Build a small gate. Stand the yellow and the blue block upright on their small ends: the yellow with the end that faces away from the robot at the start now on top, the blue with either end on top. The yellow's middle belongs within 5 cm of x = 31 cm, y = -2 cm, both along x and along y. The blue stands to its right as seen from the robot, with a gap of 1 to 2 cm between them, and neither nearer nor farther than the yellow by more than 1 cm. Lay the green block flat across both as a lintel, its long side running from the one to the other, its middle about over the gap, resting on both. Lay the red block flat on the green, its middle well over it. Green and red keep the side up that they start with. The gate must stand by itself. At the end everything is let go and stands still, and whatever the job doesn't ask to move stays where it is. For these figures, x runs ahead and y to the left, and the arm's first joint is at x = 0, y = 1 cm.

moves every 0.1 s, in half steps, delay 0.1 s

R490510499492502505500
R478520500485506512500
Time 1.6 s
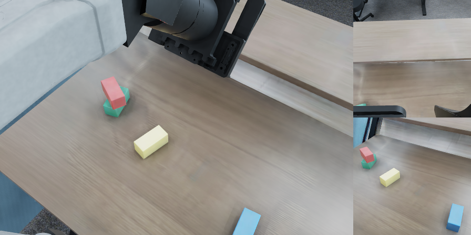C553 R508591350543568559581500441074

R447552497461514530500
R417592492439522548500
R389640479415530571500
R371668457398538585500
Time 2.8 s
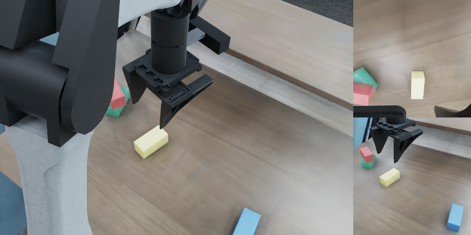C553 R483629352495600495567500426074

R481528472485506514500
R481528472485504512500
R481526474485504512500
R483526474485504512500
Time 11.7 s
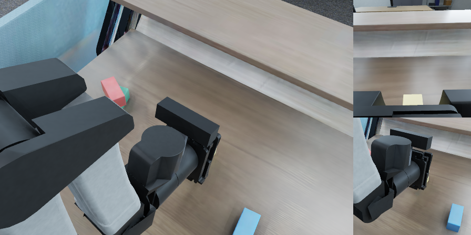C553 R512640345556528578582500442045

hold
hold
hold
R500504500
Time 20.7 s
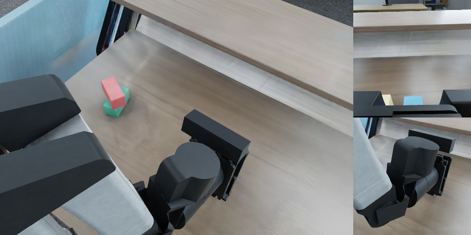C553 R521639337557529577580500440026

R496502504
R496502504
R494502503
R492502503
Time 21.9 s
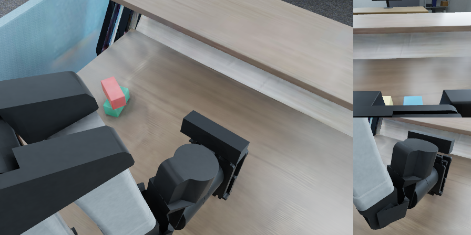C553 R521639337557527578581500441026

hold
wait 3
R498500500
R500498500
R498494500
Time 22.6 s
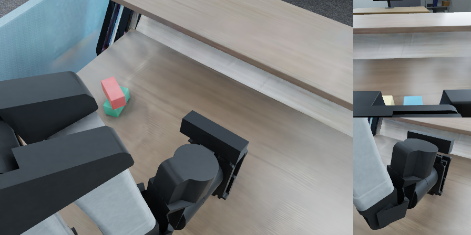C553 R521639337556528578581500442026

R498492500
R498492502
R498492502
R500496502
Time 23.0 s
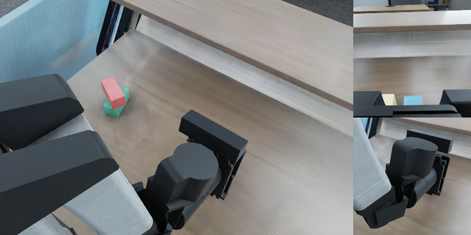C553 R520639337555529578582501442026

R504496502
R504500502
R504502502
R506502501
R506502499
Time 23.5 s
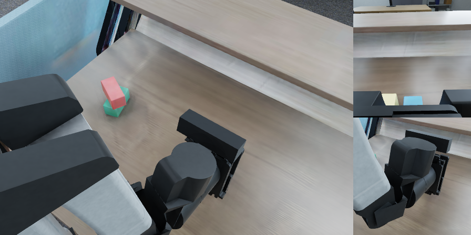C553 R519639338555528579582500443026

R506502499
R506502499
R506502499
R506502497
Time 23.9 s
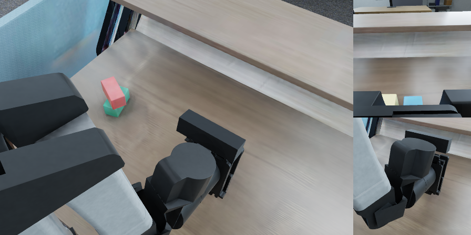C553 R519639338555528579582500443026

R506502497
R504502498
R504502498
R504502496
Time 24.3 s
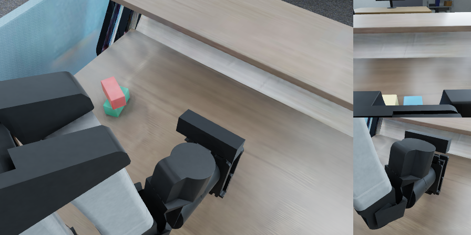C553 R519639338555527579582500443026

R504502496
R502502496
R502502496
R502502496
R502502498
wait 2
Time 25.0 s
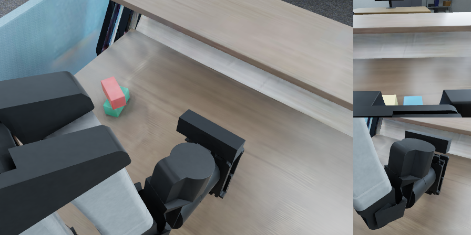C553 R520639338556527578582500442026

hold
R500498498
R500496498
R502494498
R502492498
R502492498
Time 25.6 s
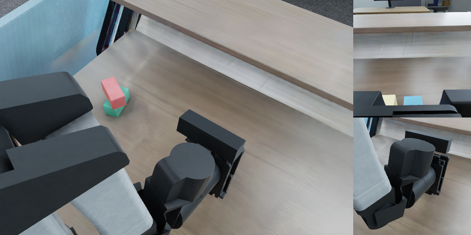C553 R520639338556528578581500442026

R504492500
R504494500
R504496500
R504498500
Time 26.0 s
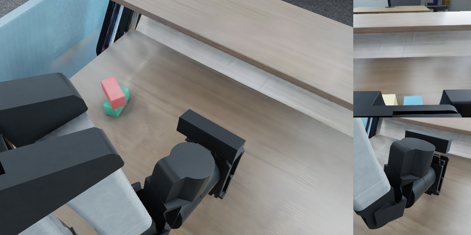C553 R520639337556528578581500442026

R504500500
R504502502
hold
hold
hold
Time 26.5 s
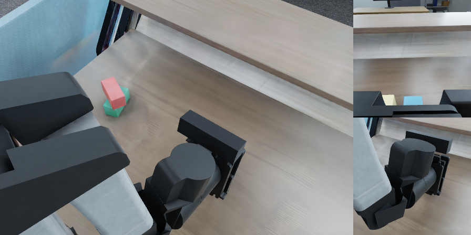C553 R520639337556527578581500441026

hold
hold
hold
hold
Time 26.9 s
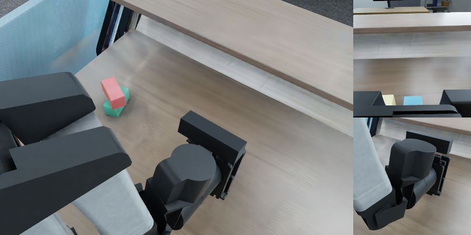C553 R520639337556527578581500442026

hold
hold
R500502502500500500514
R500500502500500500511
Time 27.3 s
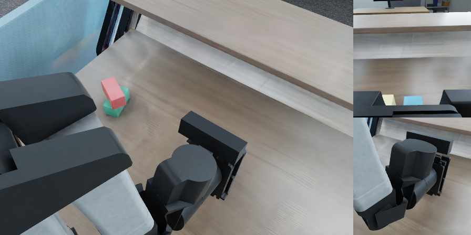C553 R520639337556527578581500442026

R498502502500500500511
R502492504
R507478505505500493500
R507478507505500491500
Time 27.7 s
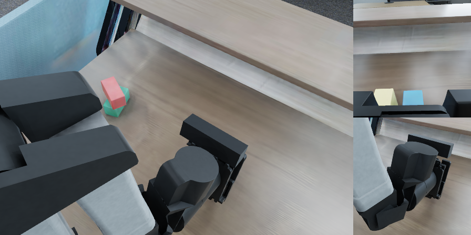C553 R519642336555531577581502442036

R507478507505500491500
R507478505505500493500
R508470503505500493500
R508462503505500493500
R504446504
R500442502
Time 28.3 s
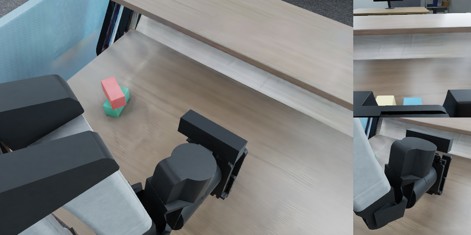C553 R521635337557525578581499442036

R490442505493496509500
R479454508485492516500
R448492519467478529538
R422524528452466539538
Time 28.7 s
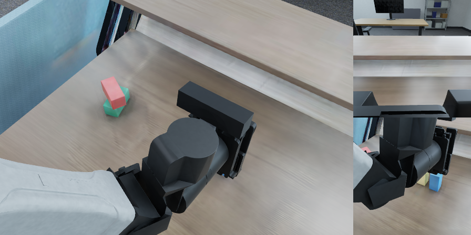C553 R521618341554524581584496446060

R392550541430452545525
R370562545418442546500
R352564547404434542500
R349570537395434535500
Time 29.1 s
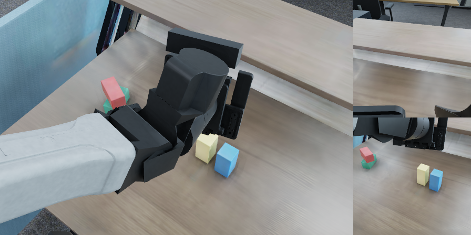C553 R506617354526551582596497472074

R350568525388434521500
R357562515386434509500
R368550507387436495500
R378540502390436485500
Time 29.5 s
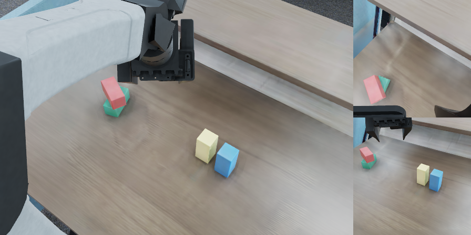C553 R480622370493588548599499516074

R401532492401444478500
R422524482413450475500
R456518464429464477500
R478512460446474479500
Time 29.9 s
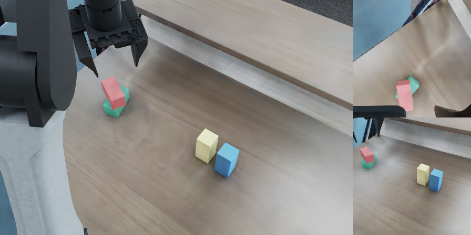C553 R465624377493598517591499541074

R498508456460486486500
R506506461473494489500
R509508471481496494500
R508510481485498495500
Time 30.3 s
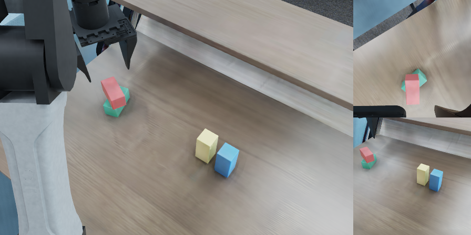C553 R465624372498600504589500545074

R507510487490498497500
R505510491490498497500
R503510494492498497500
R502508498
